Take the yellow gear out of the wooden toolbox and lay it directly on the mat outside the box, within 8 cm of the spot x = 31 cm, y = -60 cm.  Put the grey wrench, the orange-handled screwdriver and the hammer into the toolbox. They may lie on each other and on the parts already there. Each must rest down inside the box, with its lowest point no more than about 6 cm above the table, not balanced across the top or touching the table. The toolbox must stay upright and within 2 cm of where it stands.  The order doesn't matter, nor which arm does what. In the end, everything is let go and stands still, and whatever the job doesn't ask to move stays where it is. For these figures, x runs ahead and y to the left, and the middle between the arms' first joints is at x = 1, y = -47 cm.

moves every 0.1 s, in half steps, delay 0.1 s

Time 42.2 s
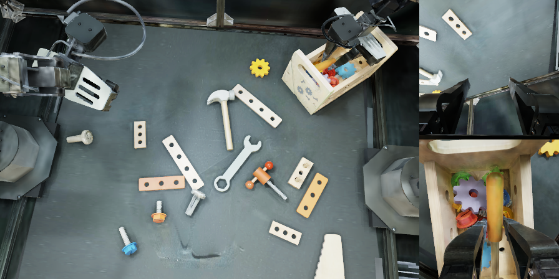C573 R572663348462590478450500586018 L444638322519589541414495551060

R499512492
R499506492
R499506492
R499504492
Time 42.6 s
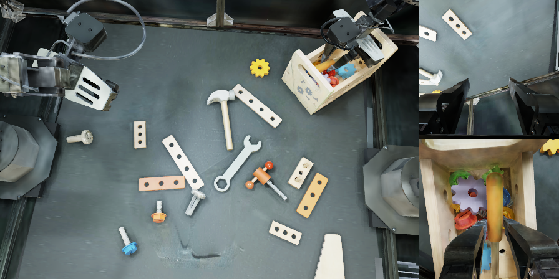C573 R572664348462590478450500586018 L444638322519589541414495551060

R499504492
R498502494
R498502494
hold
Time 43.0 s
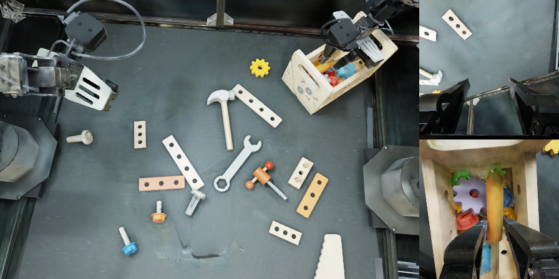C573 R572665347462589477450501586018 L444638322519589541414495551060

hold
hold
hold
R500498500502500500514
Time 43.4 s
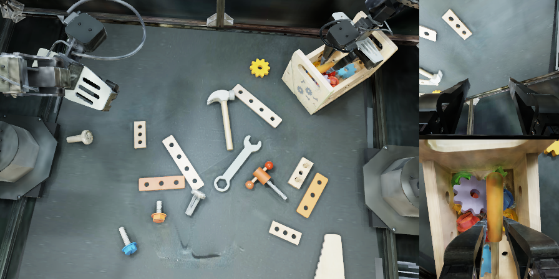C573 R572665347462589477450501586018 L444638322519589541414495551060

R500498502502500500509
R500498502502500500505
hold
hold
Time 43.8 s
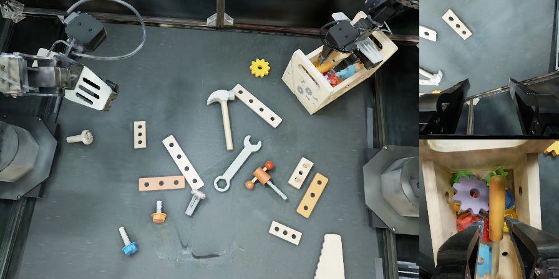C573 R571665347462590477450501586027 L444638322519589541414495551060

hold
R500472500
R500444500
R500414494
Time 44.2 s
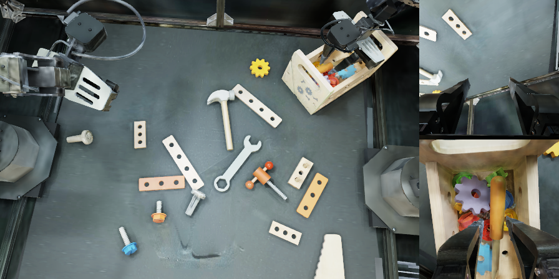C573 R572662346462590477449501586027 L444638322519589541414495551060

R497398490504500498500
R495402458508496495500
R492414428509490493500
R489438417509490491506
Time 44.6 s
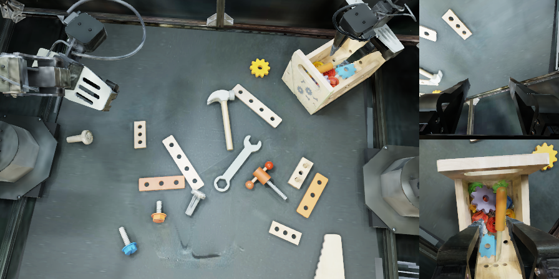C573 R571645340464591480447498585027 L444638322519589541414495551060

R489456419507492491506
R490466425507492491500
R494482452504496494500
R484488453502496494500
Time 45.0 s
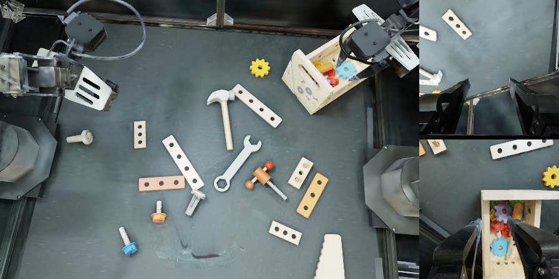C573 R569637326469594483442496582032 L444638322519589541414495551060

R478488446503496492500
R466484430505492492500
R476492452504494494500
R472498456502494494506
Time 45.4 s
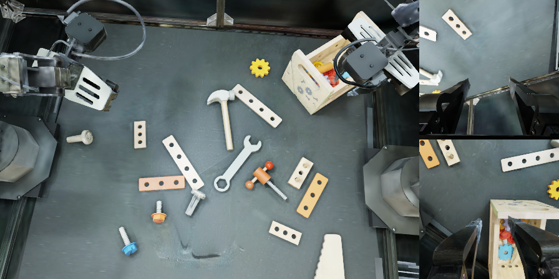C573 R565634316474595485439495579032 L444638322519589541414495551060

R464500455503496492506
R449500440505492492500
R465502459504494494500
R465506461503494492507
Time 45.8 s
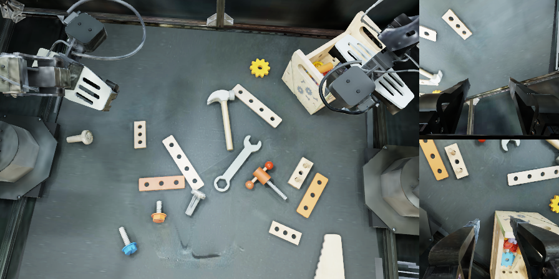C573 R558633307478597487435495576037 L444638322519589541414495551060

R457508461503496492507
R440508447505492492500
R455504465504494494500
R452508472506494494500
